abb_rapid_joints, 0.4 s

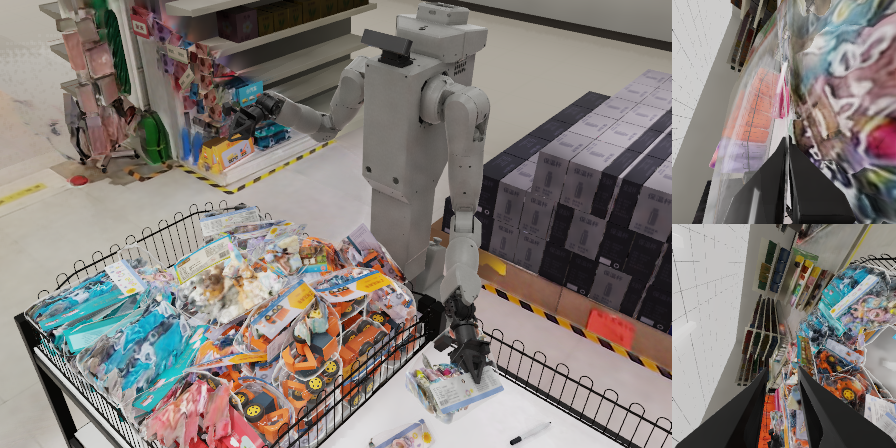R joints 22 -36 -33 139 -128 -13 -42, 469 -381 616, 97 17 -17, -10 -36 -93, 35. L joints 0 7 30 -90 -56 26 12, 549 643 277, 65 69 -32, 16 -53 -83, 2. Camera 1569 1067 1482, -62 -55 -56, -67 75 0
T_ROB_R: MoveAbsJ [21.8,-36.1,-33.3,139.0,-128.2,-13.3,-42.1], vmax, fine, tool0;
T_ROB_R: g_MoveTo 35.2;
T_ROB_L: MoveAbsJ [0.0,6.6,29.9,-90.5,-55.8,25.6,11.6], vmax, fine, tool0;
T_ROB_L: g_MoveTo 2.1;

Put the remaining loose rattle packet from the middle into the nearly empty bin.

T_ROB_R: g_MoveTo 36.0;
T_ROB_L: MoveAbsJ [3.5,9.3,32.1,-79.5,-53.8,23.4,6.5], vmax, fine, tool0;
T_ROB_L: g_MoveTo 0.0;
